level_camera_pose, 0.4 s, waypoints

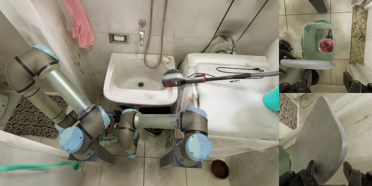R -228 1344 520, -61 26 75, 25 -84 49, 60. L -405 1193 480, 12 99 11, -99 12 8, 64. Camera 1857, 1 88 48, 100 -1 0
R443836380439526575525416549060 L399798370512599511401512508064

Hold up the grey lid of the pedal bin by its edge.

R445835392447525581532417546060 L399798370513599510401512507064
